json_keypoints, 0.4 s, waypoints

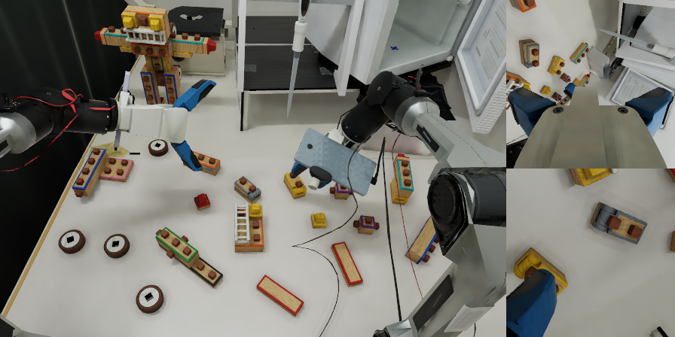R 371 -180 100, 11 32 -94, 34 88 34, 41. L 405 34 217, 39 -82 -43, 56 -16 81, 47. Camera -136 -16 705, 66 -5 -75, -3 -100 5
{"right": {"points": [357.6, -218.9, 212.3, 360.4, -206.9, 89.0, 381.2, -153.2, 110.0]}, "left": {"points": [358.8, 131.6, 268.8, 424.1, 28.4, 244.6, 386.9, 39.1, 190.3]}}

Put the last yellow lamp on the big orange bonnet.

{"right": {"points": [348.3, -240.5, 209.6, 336.7, -225.7, 87.0, 383.6, -187.7, 103.1]}, "left": {"points": [358.6, 131.6, 268.7, 424.3, 28.3, 245.0, 386.7, 39.2, 189.9]}}
